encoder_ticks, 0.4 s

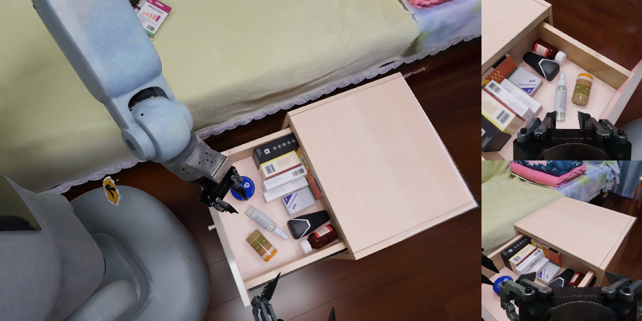R joints -112 77 71 137 19 -33 -38, 301 -318 493, 79 23 -57, 27 -96 -2, 103. L joints 148 73 -82 -112 -98 22 -23, 326 -121 381, 14 -47 -87, -96 -26 -1, 33. Camera 254 -193 1067, 20 21 -96, 74 -67 1
770,2928,2853,3604,2262,1675,1616,103,3731,2875,1110,774,936,2295,1783,33

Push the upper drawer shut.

770,2928,2853,3604,2262,1675,1616,103,3791,2712,1243,616,1142,2155,1706,9
